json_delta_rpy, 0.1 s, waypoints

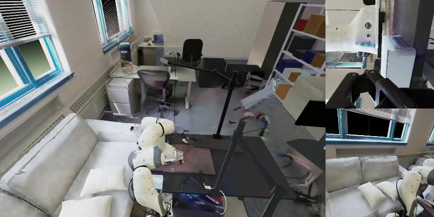R -36 335 348, 0 -100 -6, -1 6 -100, 65. Camera -103 888 1506, 6 -81 -59, -100 -7 0

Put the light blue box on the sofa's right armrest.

{"arm": {"position": {"x": -0.6, "y": -20.1, "z": -2.0}, "rotation": {"roll": -0.6, "pitch": -0.3, "yaw": -0.2}}}
